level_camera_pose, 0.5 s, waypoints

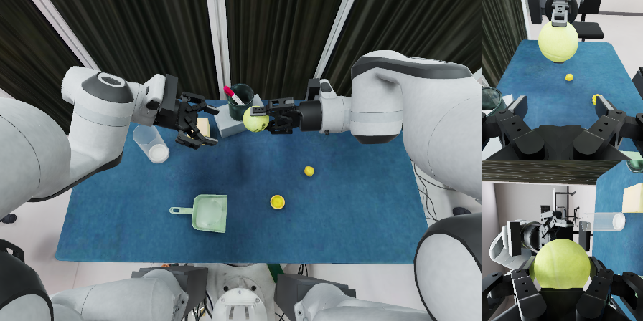R 38 566 338, -99 14 2, 14 99 0, 63. L -70 592 332, 86 52 -2, 0 -4 -100, 85. Camera 856, 0 93 37, 100 0 0
R509642335401514502514599500063 L482648333586552498500496400085

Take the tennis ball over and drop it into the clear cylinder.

R508641334401514500514599500023 L485644335588547500500500400085
